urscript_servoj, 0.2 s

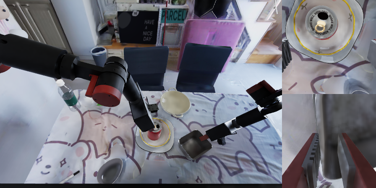R joints 18 83 -82 -96 54 -21 -82, 372 -299 57, 4 45 -89, -44 81 39, 15. L joints -25 97 15 -94 -107 55 -22, 379 -29 204, 9 -30 -95, -97 -26 -1, 70. Torso joints 522. Base. Head 0 49. Camera 108 0 671, 66 0 -75, 0 -100 0
servoj([0.3228, 1.4478, -1.4277, -1.6696, 0.9421, -0.3656, -1.4323]) # right
rq_move(201) # right
servoj([-0.4327, 1.6945, 0.2564, -1.6450, -1.8687, 0.9651, -0.3893]) # left
rq_move(0) # left
set_torso([0.522])
set_base([0.000, 0.000, 0.0000])
set_head([-0.0001, 0.8493])

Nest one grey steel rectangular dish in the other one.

servoj([0.3600, 1.4477, -1.4526, -1.6881, 0.9338, -0.3961, -1.4205]) # right
set_base([0.000, 0.000, 0.0004])
